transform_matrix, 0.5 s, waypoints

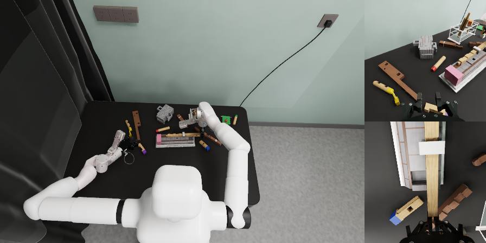R 559 -148 59, 0 -3 -100, 100 8 0, 4. L 453 272 141, 78 -46 -42, -50 -86 0, 26. Camera -137 -11 1309, 53 0 -85, 3 -100 3
right matrix: -0.084 0.996 0.002 0.559 0.996 0.084 -0.027 -0.148 -0.027 0.000 -1.000 0.059; gripper: 0.004
left matrix: 0.361 -0.505 0.784 0.453 -0.216 -0.863 -0.456 0.272 0.907 -0.005 -0.421 0.141; gripper: 0.026

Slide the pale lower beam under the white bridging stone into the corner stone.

right matrix: -0.084 0.996 0.000 0.557 0.996 0.084 -0.021 -0.120 -0.021 -0.002 -1.000 0.058
left matrix: 0.360 -0.505 0.784 0.454 -0.216 -0.863 -0.457 0.271 0.908 -0.005 -0.420 0.141; gripper: 0.027
